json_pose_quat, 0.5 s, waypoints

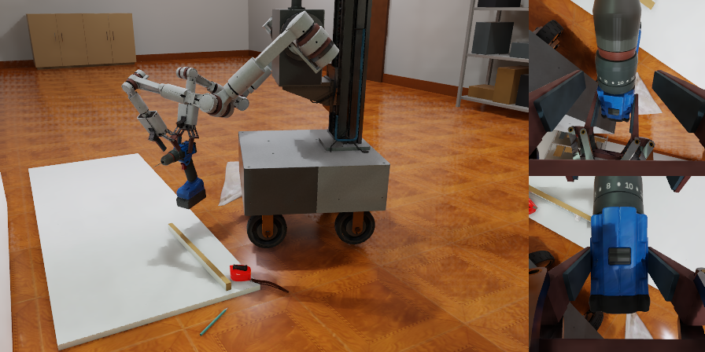R 519 11 393, 15 19 -97, 79 -61 0, 56. L 565 60 408, -42 -32 -85, 78 -61 -15, 73. Base. Camera 352 1911 960, -8 -94 -34, -100 9 0
{"right": {"position": [0.519, 0.011, 0.393], "rotation": [0.054, -0.891, -0.437, -0.108], "gripper": 0.056}, "left": {"position": [0.565, 0.060, 0.408], "rotation": [0.049, 0.855, 0.441, -0.268], "gripper": 0.073}, "base": [0.000, 0.000, 0.000]}

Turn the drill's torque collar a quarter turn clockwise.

{"right": {"gripper": 0.014}, "left": {"position": [0.576, 0.070, 0.430], "rotation": [0.045, 0.856, 0.442, -0.265], "gripper": 0.074}}
